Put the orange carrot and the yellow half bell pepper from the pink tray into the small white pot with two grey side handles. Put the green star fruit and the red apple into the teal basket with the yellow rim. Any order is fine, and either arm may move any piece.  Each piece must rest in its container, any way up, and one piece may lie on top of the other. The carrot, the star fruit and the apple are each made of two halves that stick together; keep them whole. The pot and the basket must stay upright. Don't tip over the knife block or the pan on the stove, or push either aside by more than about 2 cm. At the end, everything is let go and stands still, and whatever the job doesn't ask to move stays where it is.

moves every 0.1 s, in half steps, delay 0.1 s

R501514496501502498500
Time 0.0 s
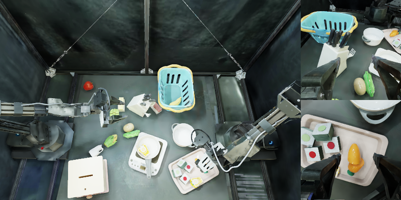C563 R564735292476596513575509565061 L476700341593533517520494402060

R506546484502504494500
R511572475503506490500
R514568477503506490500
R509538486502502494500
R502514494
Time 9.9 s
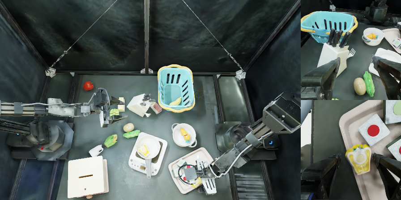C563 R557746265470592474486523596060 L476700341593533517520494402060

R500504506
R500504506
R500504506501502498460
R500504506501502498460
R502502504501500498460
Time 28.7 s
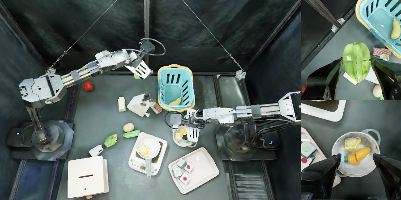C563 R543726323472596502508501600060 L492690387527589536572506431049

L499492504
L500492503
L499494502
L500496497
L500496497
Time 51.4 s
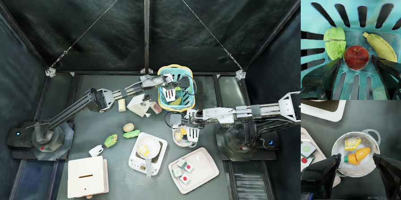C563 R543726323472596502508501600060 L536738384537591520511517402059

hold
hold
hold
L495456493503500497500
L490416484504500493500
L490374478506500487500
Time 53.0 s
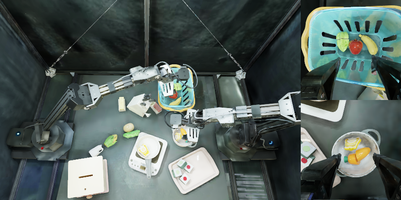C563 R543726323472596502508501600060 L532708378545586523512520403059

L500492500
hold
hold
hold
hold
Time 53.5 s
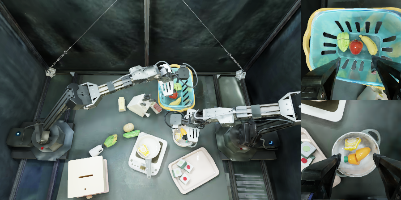C563 R543726323472596502508501600060 L532707378545586523513520403059

hold
hold
hold
hold
hold
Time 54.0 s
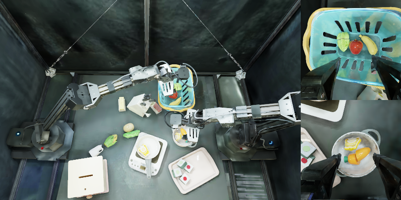C563 R543726323472596502508501600060 L532707378545586523513520403059

hold
hold
hold
hold
hold
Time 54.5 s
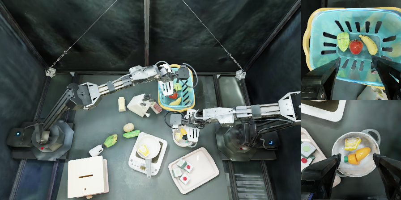C563 R543726323472596502508501600060 L532707378545586523513520403059

done
